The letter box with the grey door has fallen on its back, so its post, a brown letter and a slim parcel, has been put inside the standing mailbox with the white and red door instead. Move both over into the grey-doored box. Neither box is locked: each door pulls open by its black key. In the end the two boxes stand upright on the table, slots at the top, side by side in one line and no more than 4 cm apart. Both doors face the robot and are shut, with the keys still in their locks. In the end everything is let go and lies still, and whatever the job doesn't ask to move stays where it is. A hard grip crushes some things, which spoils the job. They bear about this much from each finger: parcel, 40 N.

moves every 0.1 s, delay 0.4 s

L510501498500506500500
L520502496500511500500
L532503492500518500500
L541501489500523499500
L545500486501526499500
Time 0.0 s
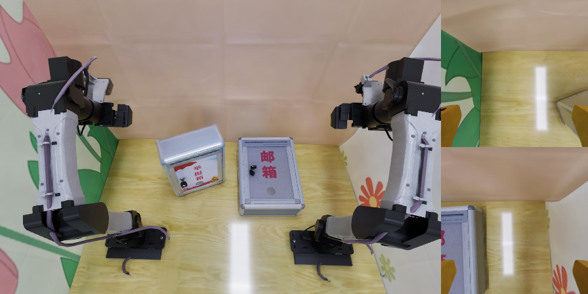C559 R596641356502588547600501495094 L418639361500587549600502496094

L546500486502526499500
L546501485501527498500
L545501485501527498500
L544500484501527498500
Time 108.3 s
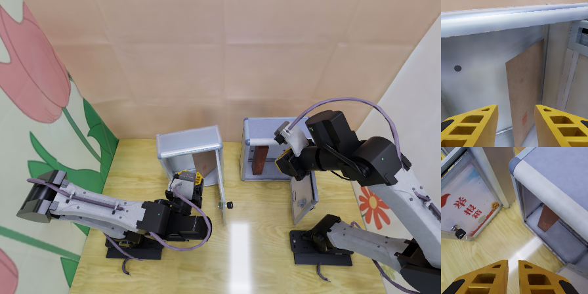C559 R538646327446576535565510576007 L477668330517510598598505482030

R469531482501481500500 L497525506495505502500
R471530482501481500500 L498522505495506504500
R473531481501482500500 L499515503496505506500
R476528482502483501500 L502508501497505504500
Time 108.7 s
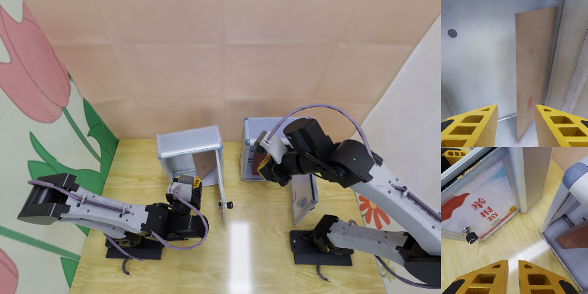C559 R526654325439575526550511586007 L475679332517513598598500483030

R480526481502485501500 L503503500498504501500
R486521484501488500500 L502501499499503501500
R489519486502489500500
R489516488502490501500
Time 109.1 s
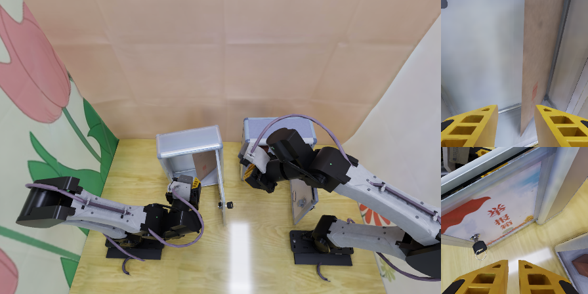C559 R518660322434573519536509593007 L474685334519517597598500480030

R490516488502491501500
R492515489502492501500
R493515489501492500500
R493514490502493500500
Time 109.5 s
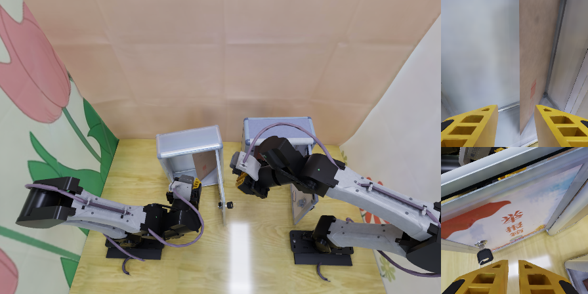C559 R512666319430570513525507596007 L475686334521519596598502478030

R493513491503492501500
R493513492503493501500
R496512492502494500500
R498511492500495499500
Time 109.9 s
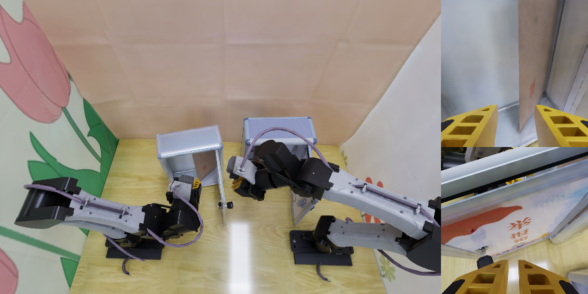C559 R509668318427568512520504598007 L475686334522519596597502477030

R499509492499496499500
R499508492499496499500
R499508493499497499500
R499508493499497499500
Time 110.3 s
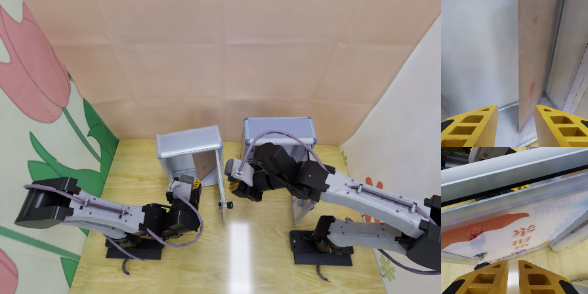C559 R507670318425565511515501599007 L475686334522519596597502477030

R499506494
R500503496
R500501498
hold
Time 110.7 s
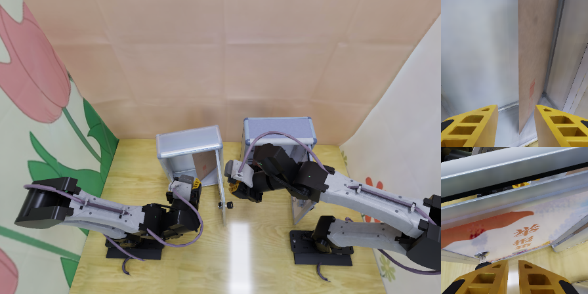C559 R507671317425565510514501599007 L475686334522519596597502477030

hold
hold
hold
L501501506500502500500
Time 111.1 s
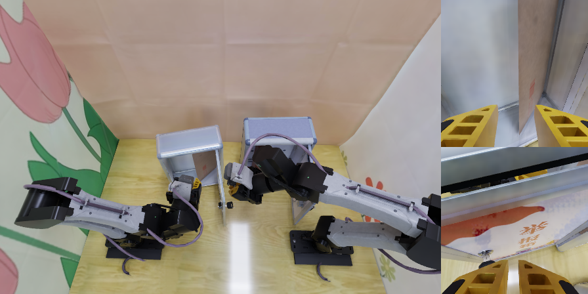C559 R507672316425566508512502599007 L475686334522519596597502477030

L502502511499504500500
L501505514499506505500
L503508514499508509500
L506508511499509509500
L507508508499509509500
L508508506499509508500
L508507506499508506500
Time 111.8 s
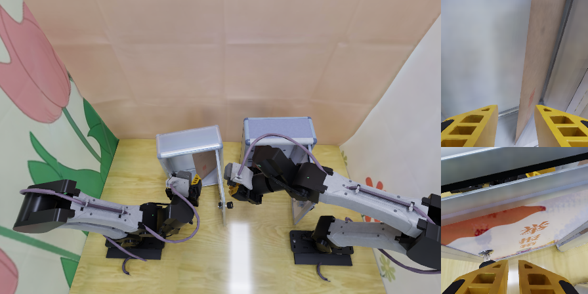C559 R507672316425566508512502599007 L475685337525517595597494476030

L507507507498508506500
L507506507498508505500
L508505507499508504500
L509504506499508503500
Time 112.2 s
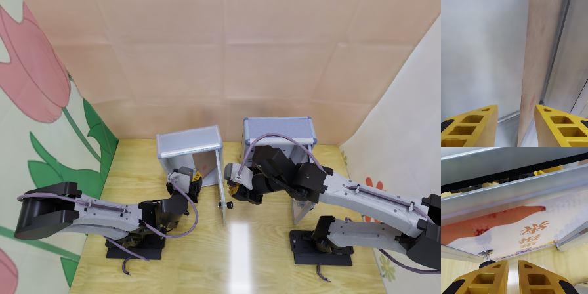C559 R507672316425566508512502599007 L476686340530518594595497470030

L508506506498507504500
L507506506498507504500
L507504504499506502500
L506503502499505502500
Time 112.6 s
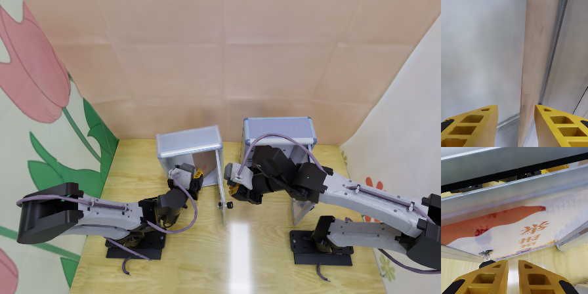C559 R507672316425566508512502599007 L477686343534519592594498465030

L504504500499503502500
L502504500499502502500
L501503501
L501503501
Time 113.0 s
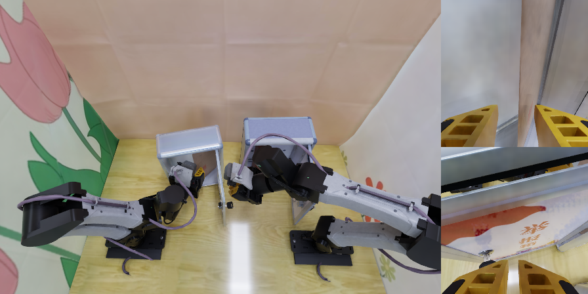C559 R507672316425566508512502599007 L479687345538521590592499461030

L501503501
L501502500
hold
hold
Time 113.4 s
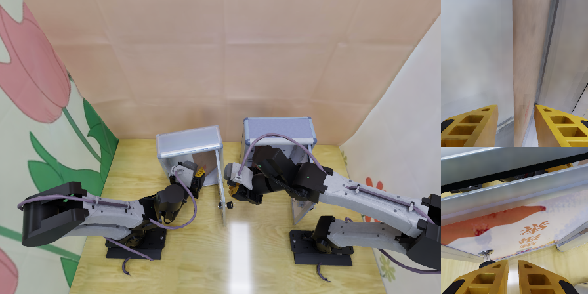C559 R507672316425566508512502599007 L479687345540521589591499459030

hold
hold
L500499501500500500493
L500498501500500500493
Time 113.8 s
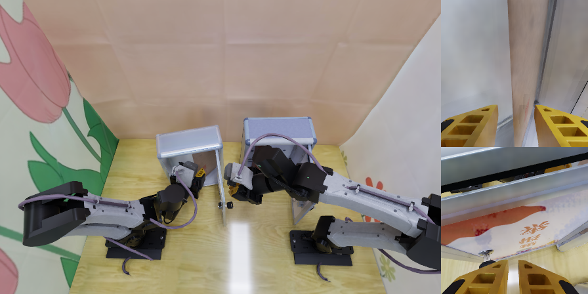C559 R507672316425566508512502599007 L479688345540522589591501459030

L501498500501500499486
L501497500501500499487
L501498500501500499493
hold
hold
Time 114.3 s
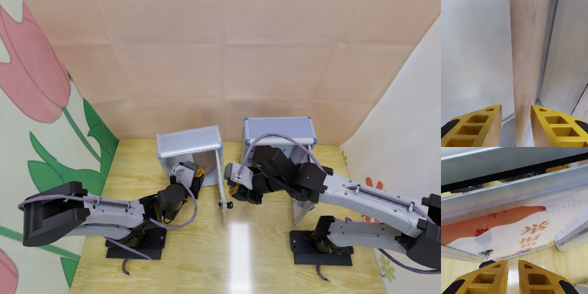C559 R507672316425566508512502599007 L479689345540523589591502459021

hold
hold
L501500499
L501500499500501500500
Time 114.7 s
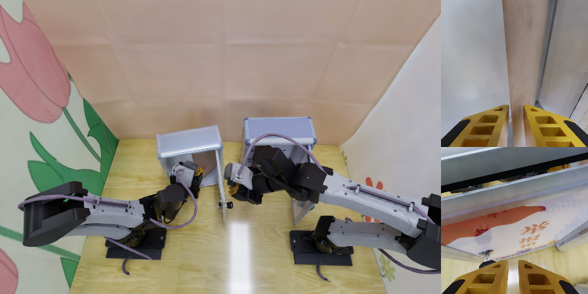C559 R507672316425566508512502599007 L479688345540522589591501459011

L503500498500503500500
L505499496500505500500
L508500494500507500500
L509500493500509500500
